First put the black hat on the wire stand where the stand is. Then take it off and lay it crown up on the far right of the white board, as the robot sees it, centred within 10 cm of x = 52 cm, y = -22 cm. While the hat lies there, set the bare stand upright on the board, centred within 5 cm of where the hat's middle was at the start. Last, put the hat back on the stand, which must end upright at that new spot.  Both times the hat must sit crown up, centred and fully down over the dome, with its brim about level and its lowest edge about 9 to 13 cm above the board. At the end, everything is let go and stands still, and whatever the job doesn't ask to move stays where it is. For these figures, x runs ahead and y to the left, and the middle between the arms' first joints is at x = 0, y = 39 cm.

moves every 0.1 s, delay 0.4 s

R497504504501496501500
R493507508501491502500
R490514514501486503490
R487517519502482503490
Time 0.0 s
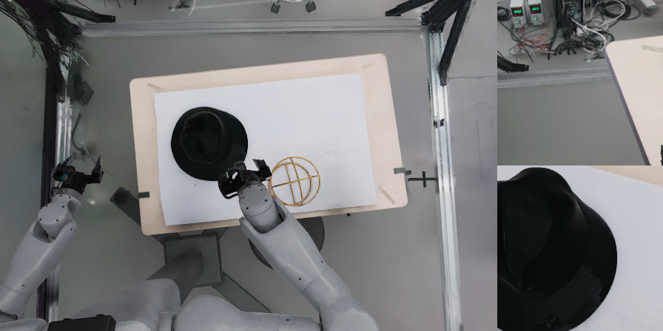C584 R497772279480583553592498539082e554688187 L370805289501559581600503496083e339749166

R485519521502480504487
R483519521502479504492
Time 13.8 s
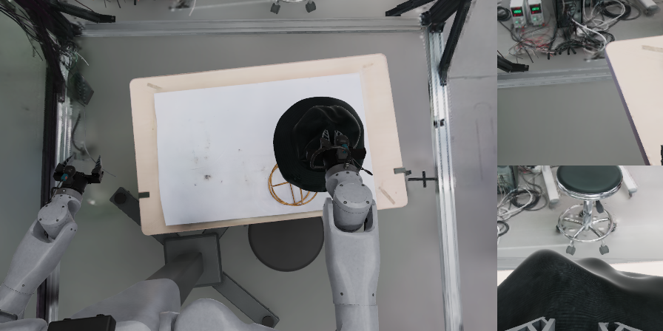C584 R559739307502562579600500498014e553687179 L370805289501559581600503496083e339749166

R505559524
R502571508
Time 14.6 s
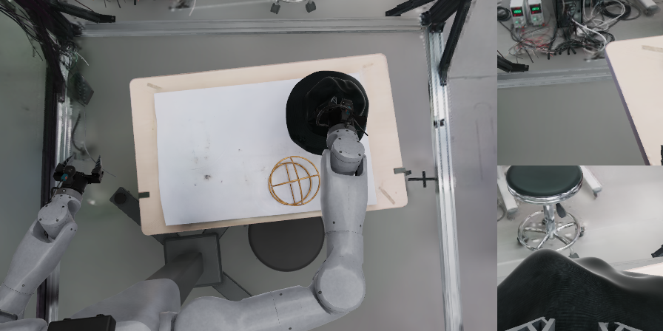C584 R569775330512560579599500485014e550706208 L370805289501559581600503496083e339749166

R497543498
R498531499
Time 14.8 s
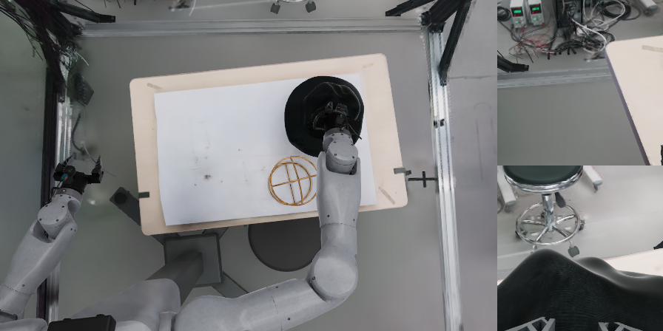C584 R570788330511560579599500485014e547712212 L370805289501559581600503496083e339749166

R499525499
R499513499
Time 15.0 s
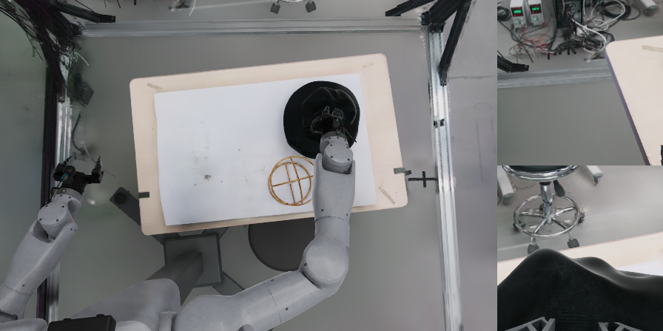C584 R569799330511561579599500485014e544717215 L370805289501559581600503496083e339749166

R500505499
hold
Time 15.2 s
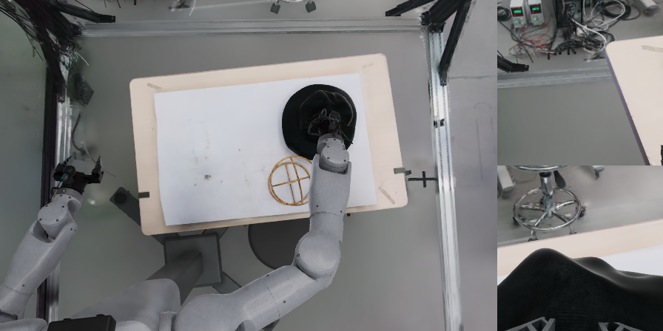C584 R569805330511561578599500485014e541721218 L370805289501559581600503496083e339749166

hold
hold
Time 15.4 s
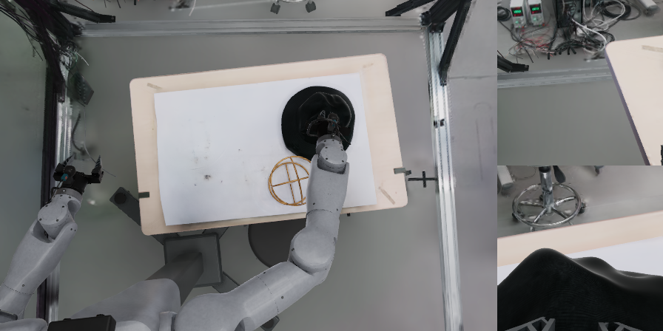C584 R569808330511561578599500486014e540723219 L370805289501559581600503496083e339749166

hold
R500501499500500500519
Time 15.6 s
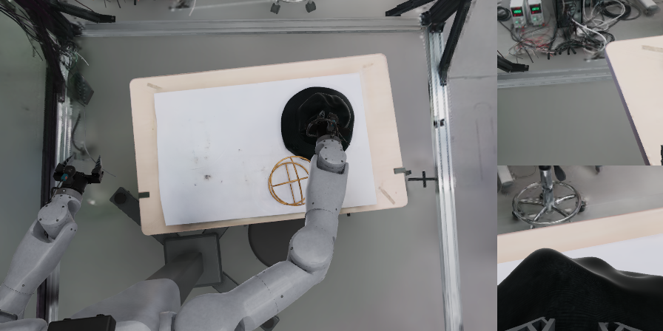C584 R569808329511561578599500485014e540724219 L370805289501559581600503496083e339749166

R500501499500500500519
R500500500500500500515
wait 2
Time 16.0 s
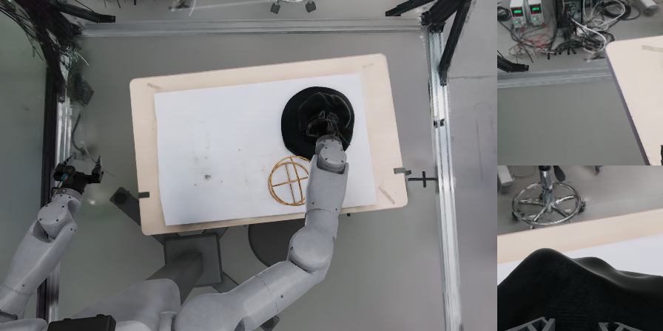C584 R569808329511561578599500485017e540724219 L370805289501559581600503496083e339749166

hold
hold
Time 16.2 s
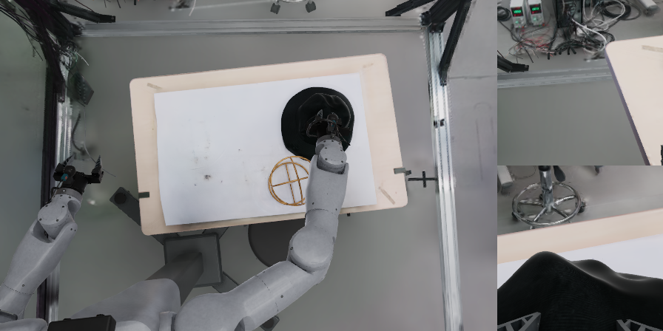C584 R569808329511561578599500485031e540724219 L370805289501559581600503496083e339749166

R499491494
R498482487
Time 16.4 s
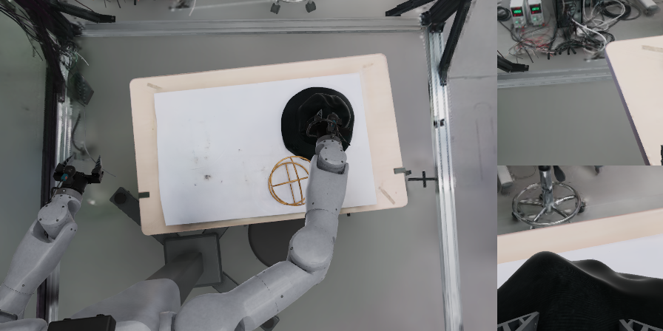C584 R569808329511561578599500485032e540723219 L370805289501559581600503496083e339749166

R498467474
R497456465500499499500
R495451456498496499500
R493453451496494499500
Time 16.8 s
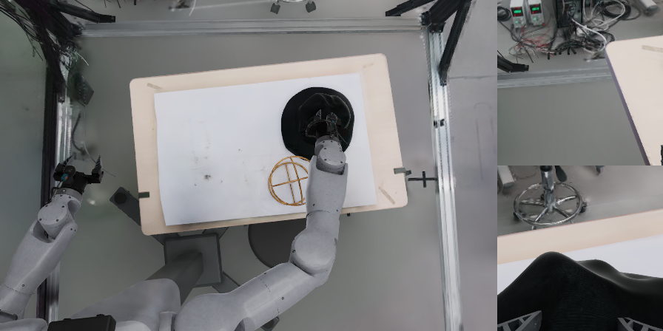C584 R568805327511561578599501486032e543720215 L370805289501559581600503496083e339749166

R491455449496493499500
R490456448496493499500
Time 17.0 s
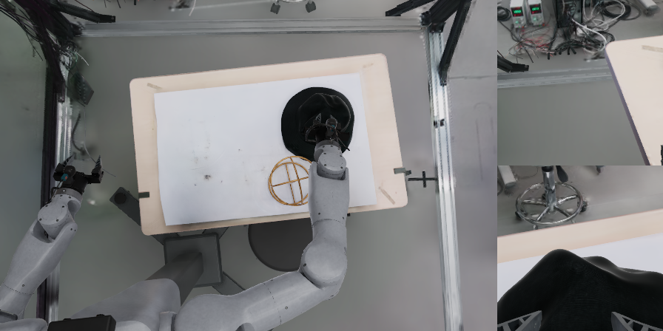C584 R566800323511562578599501486032e547714210 L370805289501559581600503496083e339749166

R489461445496492499500
R489465443496492499500
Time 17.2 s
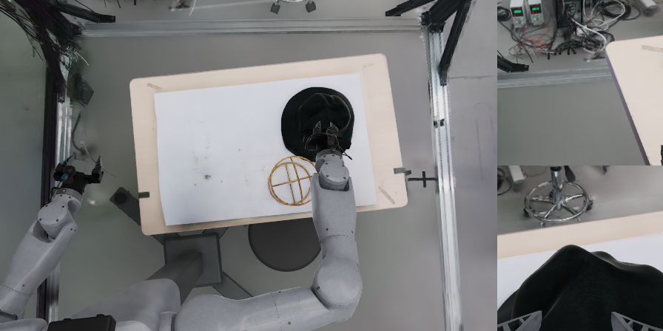C584 R564791314508563577599500490032e552704202 L370805289501559581600503496083e339749166

R487472439495492498500
R487477438495492498500
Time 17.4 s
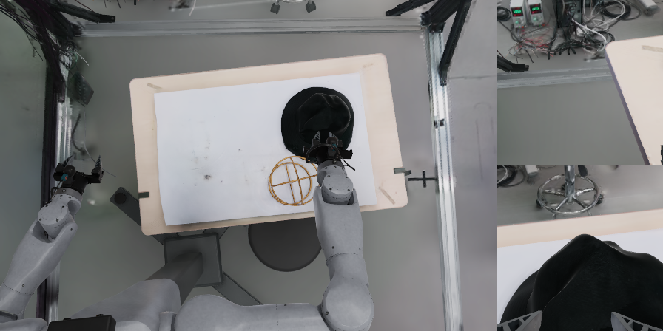C584 R560780301502566575600500497032e554691190 L370805289501559581600503496083e339749166

R485488436494491499500
R485496436494491499500
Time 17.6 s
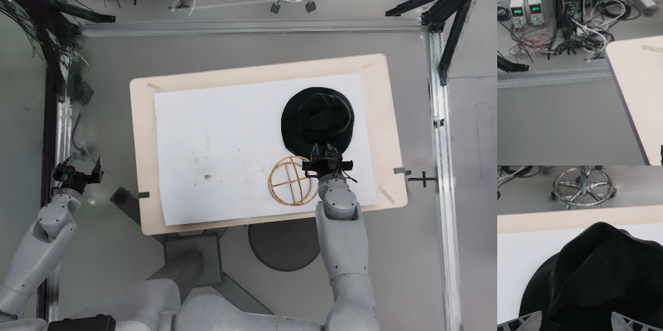C584 R557774290497568573600500503032e553681182 L370805289501559581600503496083e339749166

R487501444495493499500
R489502451495494499500
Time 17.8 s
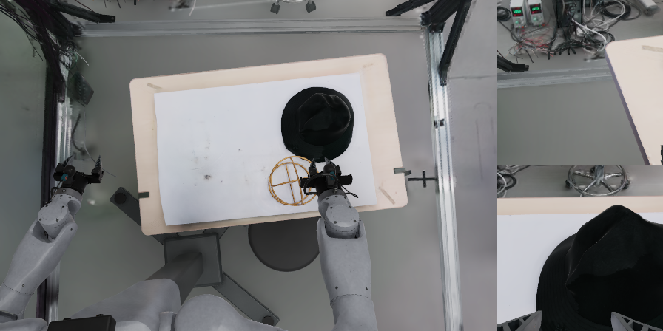C584 R553769278493570571599500510032e549673174 L370805289501559581600503496083e339749166

R492502466496495499500
R495501477498497499500
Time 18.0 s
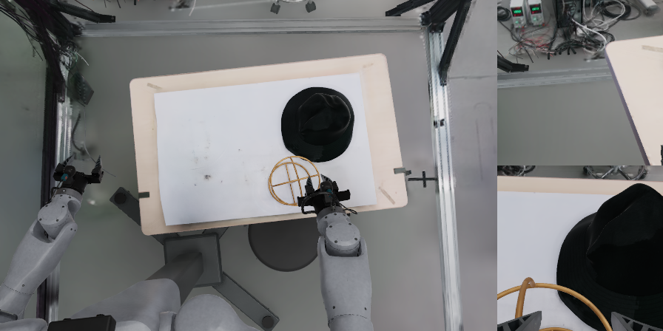C584 R551768268489572568599500516032e546667170 L370805289501559581600503496083e339749166

R497500489
R499500495
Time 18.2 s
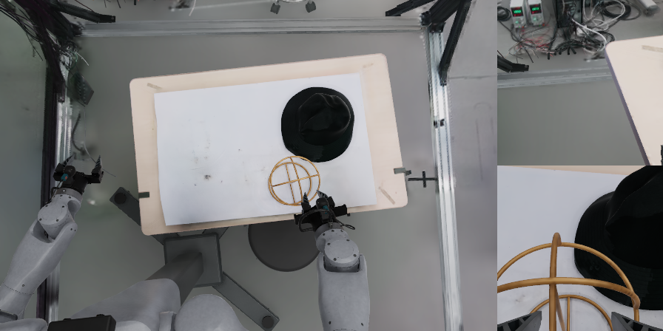C584 R548769257486575565598500521032e543662166 L370805289501559581600503496083e339749166

hold
hold
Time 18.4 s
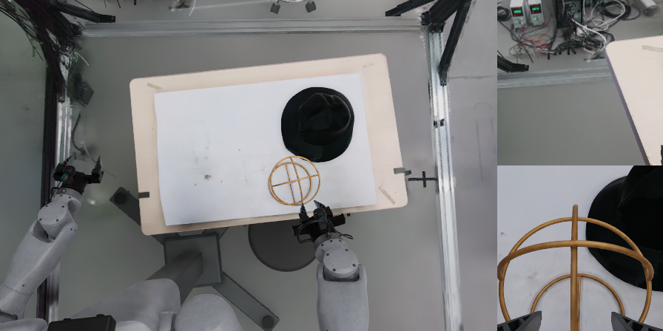C584 R546769250484576563597500525032e540659164 L370805289501559581600503496083e339749166

hold
hold
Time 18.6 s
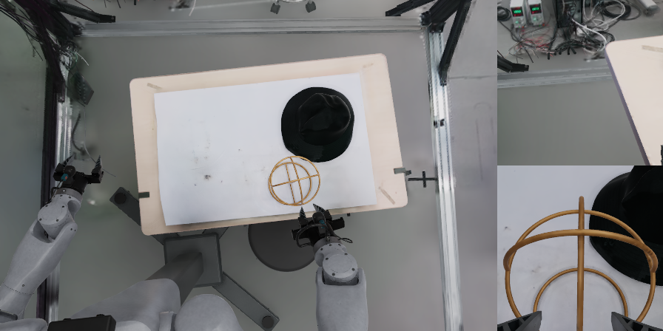C584 R546769249484576562597500524032e540659164 L370805289501559581600503496083e339749166

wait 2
R499507506
R498514513
R495525522
R493532529
R491532529
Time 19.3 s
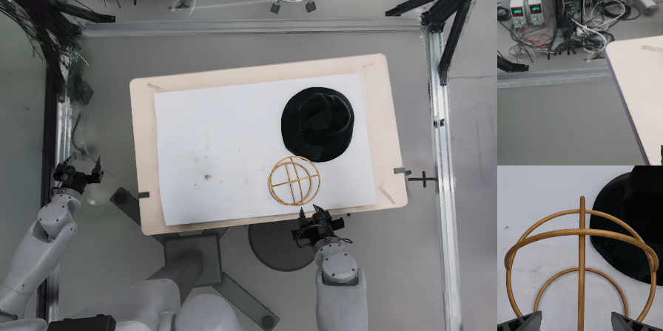C584 R546770250484576563597500525032e541660164 L370805289501559581600503496083e339749166

R491527526
R494520519
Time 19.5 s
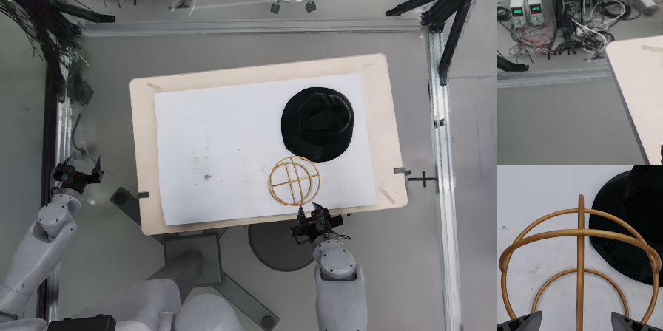C584 R546774253485577562597499524032e544663168 L370805289501559581600503496083e339749166

R495514515
R498507509500499500467
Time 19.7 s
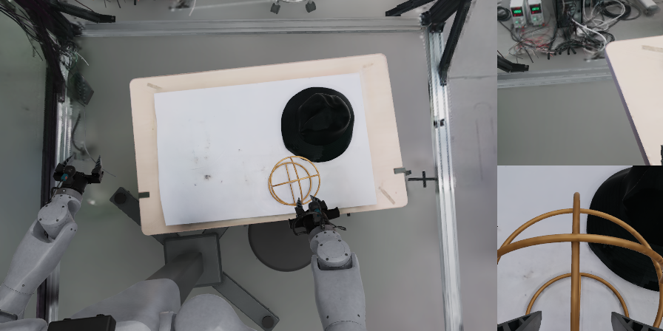C584 R544781259485577562597500524032e548669172 L370805289501559581600503496083e339749166

R499502505500499500467
R501499503501500500481
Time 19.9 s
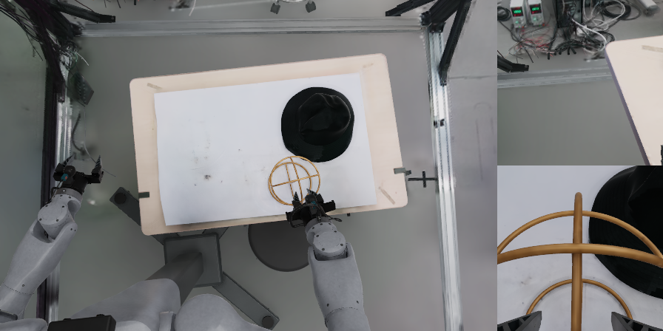C584 R543785262484577562597500525032e550673176 L370805289501559581600503496083e339749166

R500499502
R500499502
